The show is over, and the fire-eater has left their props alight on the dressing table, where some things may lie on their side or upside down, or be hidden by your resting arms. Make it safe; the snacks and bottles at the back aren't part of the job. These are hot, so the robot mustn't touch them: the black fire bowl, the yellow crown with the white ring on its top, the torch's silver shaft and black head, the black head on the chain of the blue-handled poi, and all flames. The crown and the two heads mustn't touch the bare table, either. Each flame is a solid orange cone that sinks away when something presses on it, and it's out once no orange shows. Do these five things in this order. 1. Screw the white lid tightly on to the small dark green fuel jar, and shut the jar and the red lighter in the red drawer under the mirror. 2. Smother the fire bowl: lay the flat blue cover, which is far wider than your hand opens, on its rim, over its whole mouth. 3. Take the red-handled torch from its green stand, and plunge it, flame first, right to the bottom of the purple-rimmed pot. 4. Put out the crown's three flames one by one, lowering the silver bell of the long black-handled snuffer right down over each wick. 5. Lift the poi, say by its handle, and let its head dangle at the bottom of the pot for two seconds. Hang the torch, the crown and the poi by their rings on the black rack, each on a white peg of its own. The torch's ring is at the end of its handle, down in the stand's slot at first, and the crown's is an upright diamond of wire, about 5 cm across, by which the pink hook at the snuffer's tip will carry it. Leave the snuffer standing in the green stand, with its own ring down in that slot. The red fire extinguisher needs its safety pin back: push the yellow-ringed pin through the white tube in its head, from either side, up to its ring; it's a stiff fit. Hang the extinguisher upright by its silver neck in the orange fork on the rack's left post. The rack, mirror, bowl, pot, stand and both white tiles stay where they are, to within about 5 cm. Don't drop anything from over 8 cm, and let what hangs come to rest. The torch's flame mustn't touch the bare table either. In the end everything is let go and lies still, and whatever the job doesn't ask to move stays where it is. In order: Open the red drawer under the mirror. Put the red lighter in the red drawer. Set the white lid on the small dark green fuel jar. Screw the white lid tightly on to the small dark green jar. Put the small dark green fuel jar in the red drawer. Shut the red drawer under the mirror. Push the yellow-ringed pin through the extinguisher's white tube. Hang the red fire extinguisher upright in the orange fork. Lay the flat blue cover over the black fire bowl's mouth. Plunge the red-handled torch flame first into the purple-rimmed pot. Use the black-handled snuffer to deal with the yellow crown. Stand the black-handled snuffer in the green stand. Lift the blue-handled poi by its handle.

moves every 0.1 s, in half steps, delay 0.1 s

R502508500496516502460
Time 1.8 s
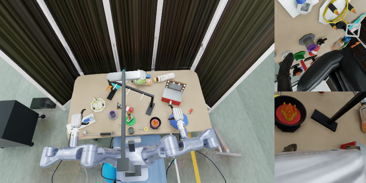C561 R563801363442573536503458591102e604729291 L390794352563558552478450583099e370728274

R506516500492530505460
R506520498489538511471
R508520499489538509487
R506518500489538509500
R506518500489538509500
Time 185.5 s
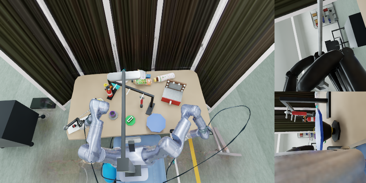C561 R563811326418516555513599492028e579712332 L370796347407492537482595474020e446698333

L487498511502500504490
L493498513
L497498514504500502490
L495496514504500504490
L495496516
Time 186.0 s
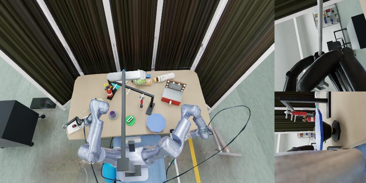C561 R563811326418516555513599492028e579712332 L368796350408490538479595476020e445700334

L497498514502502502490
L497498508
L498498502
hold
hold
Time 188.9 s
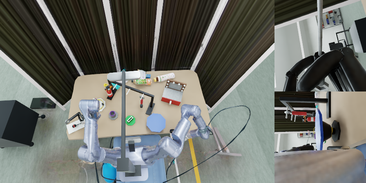C561 R563811326418516555513599492028e579712332 L372794359409488539477595477020e434693333

L500474500
L500474498
L500472498
L500468500
L498464500
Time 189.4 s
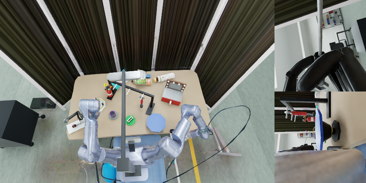C561 R563811326418516555513599492028e579712332 L372787359409488539477595477020e436687330

L500464500
L500464498
L500478500
L500492500
hold
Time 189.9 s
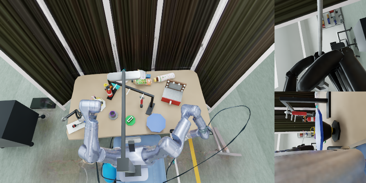C561 R563811326418516555513599492028e579712332 L372780359409487539477595477020e439681327

hold
hold
hold
L525486490
L552474482
L539482489
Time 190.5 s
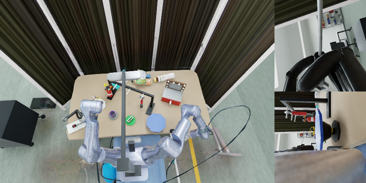C561 R563811326418516555513599492028e579712332 L375778357409487539477595477020e442679325

L537480489
L550470482
L539480487
L539480489
L551472484
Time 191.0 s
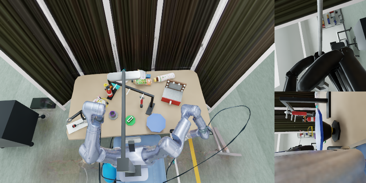C561 R563811326418516555513599492028e579712332 L386773354409487539477595477020e447673319

L539482489
L539482489
L553476484
L543484489
L541484491
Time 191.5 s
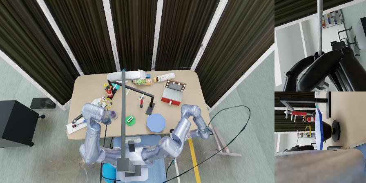C561 R563811326418516555513599492028e579712332 L398767351409488539478595478020e449668312

L555480488
L544488495
L544488495
L557484490
L544492495
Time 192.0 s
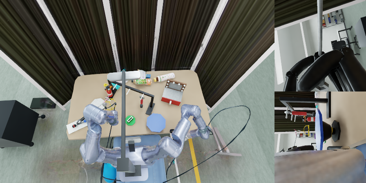C561 R563811326418516555513599492028e579712332 L409763348408488538478595477020e452665308

L544492495
L559488494
L546494498
L544494495
L559490492
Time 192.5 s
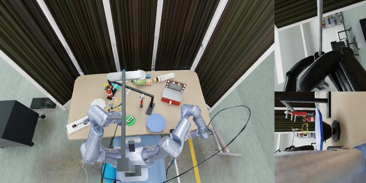C561 R563811326418516555513599492028e579712332 L422761347408488538478595477020e456666306

L546494500
L538492499
L544490497
L542496499
L532496500
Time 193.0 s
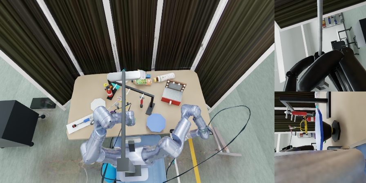C561 R563811326418516555513599492028e579712332 L434759346408488538478595478020e461667304

L530496502
L528496504
L522496504
L515498507
L511500511
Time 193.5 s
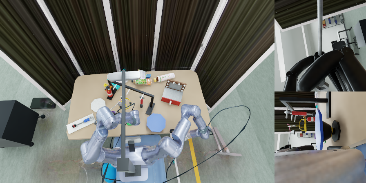C561 R563811326418516555513599492028e579712332 L440758347409488538478595478020e464669305

L507500513
L507500513
L507500513
L503500508
L502502502
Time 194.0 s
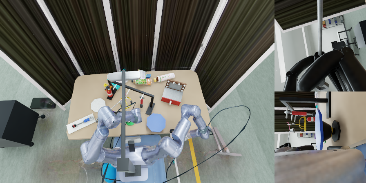C561 R563811326418516555513599492028e579712332 L442758350409488539478595478020e465671306

hold
hold
hold
hold
hold
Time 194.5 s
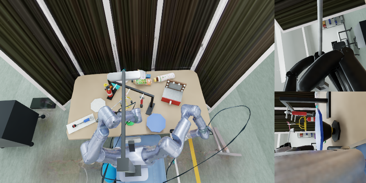C561 R563811326418516555513599492028e579712332 L443758350409488539478595477020e465671306

hold
hold
hold
hold
hold
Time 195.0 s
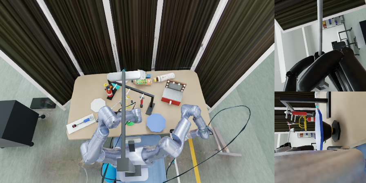C561 R563811326418516555513599492028e579712332 L443758350409488539478595477020e465671306

hold
hold
hold
hold
hold
hold
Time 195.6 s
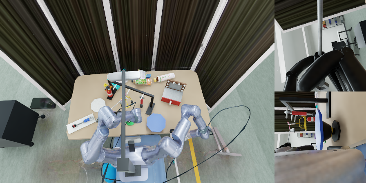C561 R563811326418516555513599492028e579712332 L443758350409488539478595478020e465671306

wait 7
L505498510
L510496521
L512498523
L512500523
L510504525
L510504525
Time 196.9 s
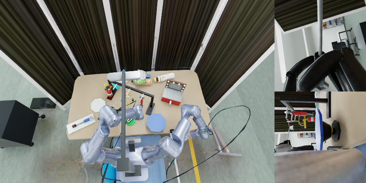C561 R563811326418516555513599492028e579712332 L445758355409488539478595478020e466674309

L510504523
L510504525
L502510520
L497512516
L491516511
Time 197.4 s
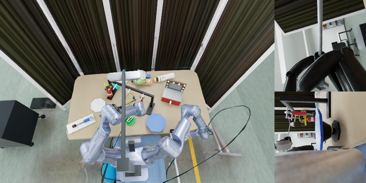C561 R563811326418516555513599492028e579712332 L447760361409488539478595477020e467678312

L487516509
L490520505
L496522502
L500524500
L500524500
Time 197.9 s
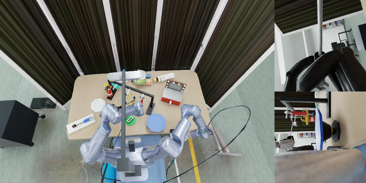C561 R563811326418516555513599492028e579712332 L445764362409488539478595478020e467680314

L504526498
L506526498
L501522490
L495518484
L488510477
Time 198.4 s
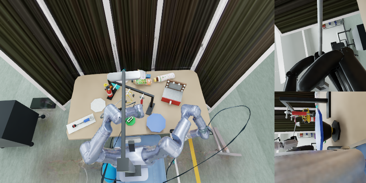C561 R563811326418516555513599492028e579712332 L445770361408488538478595478020e469683315

L486504479
L487498483
L493498489
L495498492
L493498491
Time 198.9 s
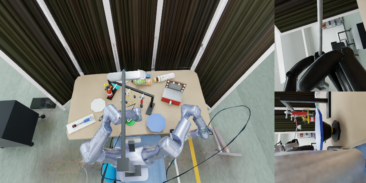C561 R563811326418516555513599492028e579712332 L443772356409487539477595477020e469681313

L491498489
L491498489
L491498489
L494498496
hold
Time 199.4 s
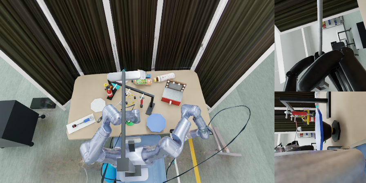C561 R563811326418516555513599492028e579712332 L440771353409487539477595477020e468679312

hold
hold
hold
hold
hold
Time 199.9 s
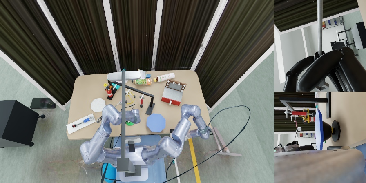C561 R563811326418516555513599492028e579712332 L440771354409488539478595477020e468679312

hold
hold
hold
hold
hold
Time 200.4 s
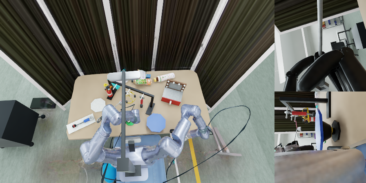C561 R563811326418516555513599492028e579712332 L440771354409488539478595478020e468679312

hold
hold
hold
hold
hold
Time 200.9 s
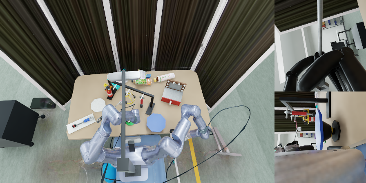C561 R563811326418516555513599492028e579712332 L440771354409488539478595478020e468679312

hold
hold
hold
hold
hold
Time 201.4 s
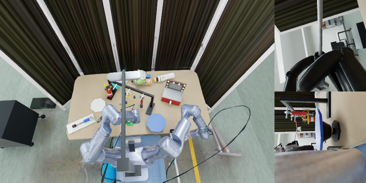C561 R563811326418516555513599492028e579712332 L440771354409488539478595478020e468679312

hold
hold
hold
hold
hold
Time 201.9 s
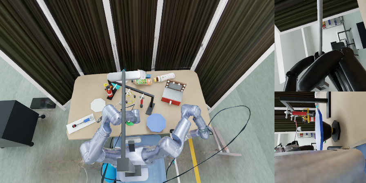C561 R563811326418516555513599492028e579712332 L440771354409488539478595478020e468679312

hold
hold
hold
hold
hold
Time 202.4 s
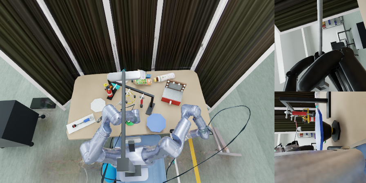C561 R563811326418516555513599492028e579712332 L440771354409488539478595478020e468679312

hold
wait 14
R500484506514492499513 L502512496494512494490
R499468514528484496513 L504524494487522487490
R500462520532486496508 L510520495485526483490
R500462520534486497500 L516512497489524483490
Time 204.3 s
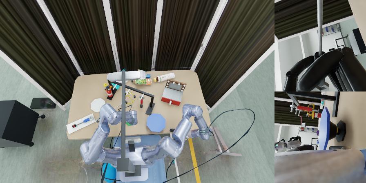C561 R563807328414510549515599506036e581709331 L441774353413495549480595474020e464676312

R500462520534486497500 L522504500489524481490
R500460522532486498500 L524500500489526481490
R500460520532484498500 L526496502490524479490
R500460520534484497500 L528494500490524479490
R500462520534484497500 L530490502492524479490
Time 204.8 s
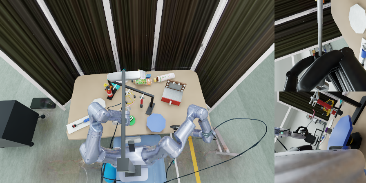C561 R563797332407500536514591538036e586704326 L447775353428515567489594468020e451668312

R500462520534484499500 L530488502492524479490
R498462520534484499500 L532488502492522479490
R494464520532484496500 L530488502492522479490
R490466519532484496500 L530488502490522479490
R490466521534484497500 L530486502490522477490
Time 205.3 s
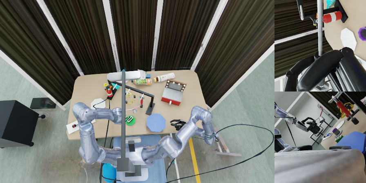C561 R562788336402494519509575566037e589702321 L455772354450532580497592461020e434664311

R488468521534484497500 L530486502492520477490
R484470521534482499500 L530486504492520479490
R482472521534482499500 L530486504490522479490
R479474518532484496500 L528486504490520479490
R477474518532484496500 L528488504490520479490
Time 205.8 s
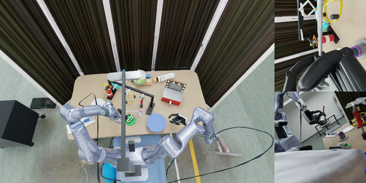C561 R558780341400495501498551586037e591703319 L464769354477547585503588453020e419666311

R474474520534482499500 L530488504490520479490
R474476520534482499500 L528488504490520479490
R475476518532484498500 L530490502489520481490
R474476520532484498500 L530492498489520481490
R472478520534482497500 L534492497490522479490
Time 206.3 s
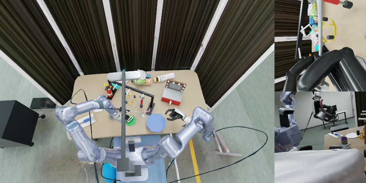C561 R551774346401500484484523596037e591704319 L472766354505556583507583444020e409672314

R468480520534482497500 L532494496490522479490
R464478519534482499500 L535494495489522481490
R462480519534480499500 L535496493487524481490
R460482519532480496500 L537496491487524481490
R456484519532482496500 L535498491489524481490
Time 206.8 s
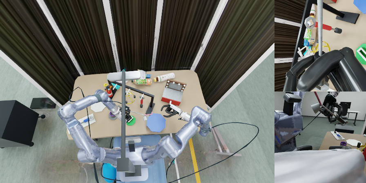C561 R543770351406512469468494595037e590707322 L480764353534559573507576435020e406681320

R454486519534482499500 L537498489490524479490
R452488518534480499500 L537498489487524481490
R450488518532480498500 L539498489487524481490
R448488518532480496500 L539498487489524481490
R446490518534482497500 L539498487489524481490
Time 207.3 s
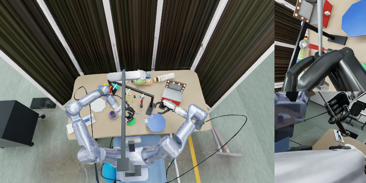C561 R532767356412526459452468582037e586709326 L489763350559557557503569428020e409693328

R446490518534482499500e485510515 L541496487487526481490e538566533
R447490516532480498500 L541496487487526481490e548568532
R446492518532480496500 L537498485489524481490
R445494516532480496500 L535498487489522483490
R447498512528484496500 L523500492493514489490
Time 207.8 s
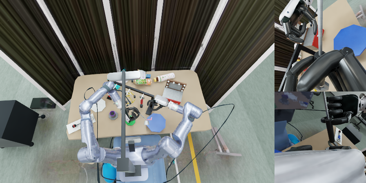C561 R518765360421542456439447559037e581712331 L499762347579549536497563422020e419707335

R453500508522486498500 L510502497
R461500505518488497500
R474502504514492499500
R480504496506496500500
R483508493
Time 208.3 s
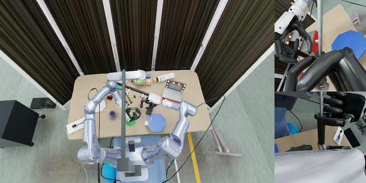C561 R509765362426551457433440543037e576713334 L500762347582547532496561421020e425710336

R485508493
R486508495502498500500
R486506495
R487506493
R488506493
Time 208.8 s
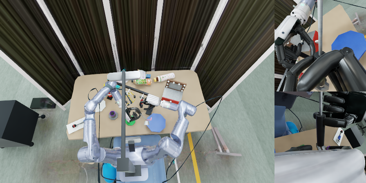C561 R506767361426552457433439542037e575714335 L501762347582547532496561421020e425710336

R492504495
R496500498
hold
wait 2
R483508491502498498500
R473516484504498496500
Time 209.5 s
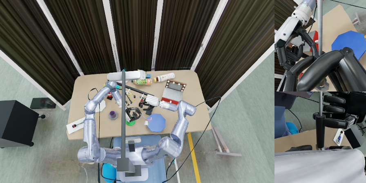C561 R504768360426552457432439541037e574715335 L501762347582547532496561421020e425710336

R473516482
R479512486500498498500
R483510491
R487510491
R488510493
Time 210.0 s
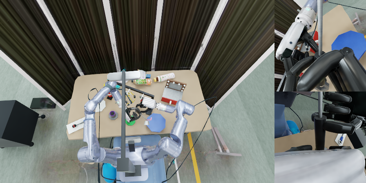C561 R499771357428555457431440539037e572715336 L501762347582547532496561421020e425710336

R488508493
R488506493
R488508495
R492506497
R496502500
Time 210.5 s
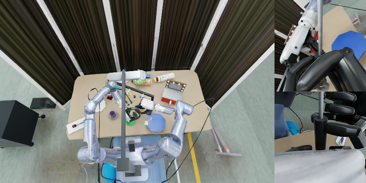C561 R496773355428554456430440539037e571716337 L501762347582547532496561421020e425710336

hold
hold
hold
R498500500500500500460
R500500500500500500460
R500500500500500500486
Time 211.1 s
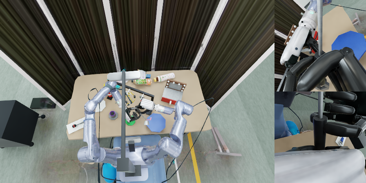C561 R496773355428554457431440539019e571717337 L501762347582547532496561421020e425710336

R500500500500500500486
R500500500500500500486
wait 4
L498500500500500500525
L498500500500500500525
L500500500500498502514
L500500500500498502505
hold
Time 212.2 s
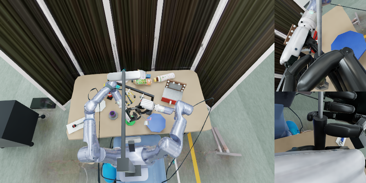C561 R496773355428555457430440539019e571717337 L501762346582548532496561421033e424710336

hold
hold
L473488492502502500500
L445478484504504502500
L441474483504504502500
L445492490510516507500
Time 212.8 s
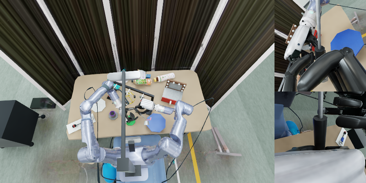C561 R496773355428554457430440539019e571717337 L494759344582548532494562422033e420707335

L440508497515528513500
L446522504517530517500
L456526505517530517500
L461530505517530515500
L463530507517530515500
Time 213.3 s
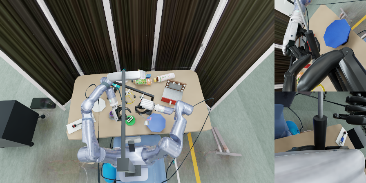C561 R496773355428554457430440539019e571717337 L481762344583553518469571436033e423703335

L463532509517530517500
L463532509517530517500
R498504498492508497490 L463532507517530517500
R496508496484516497490 L463532507519530517500
R498512496482518497490 L465530507519530515500
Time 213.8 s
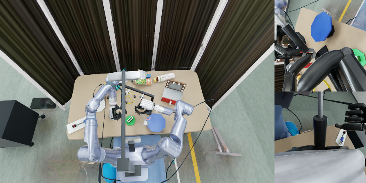C561 R495773354427553457432441544019e571716337 L471770346578562505444573460033e431701336

R500514496480518496490 L463528511519530515500
R500514496480518494490 L461530511519530515500
R498514496480518494490 L461530509519532515500
R496514498480518496490 L455530509519532515500e499472492
R496516498480518496490 L453530510519532515500e495470492
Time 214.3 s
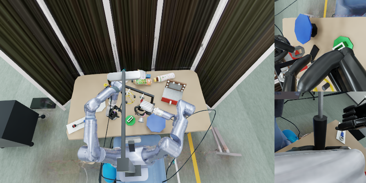C561 R494776353422549461439452563019e573713336 L461778349569573495427568490033e431697334

R494518498480518496490 L445532510519530515500
R492518499480518496490 L441534510519532515500
R490518499482516497490 L435534507517528513500
R488518499484514499490 L435532507515526513500
R488514499486510499490 L445524506511520511500
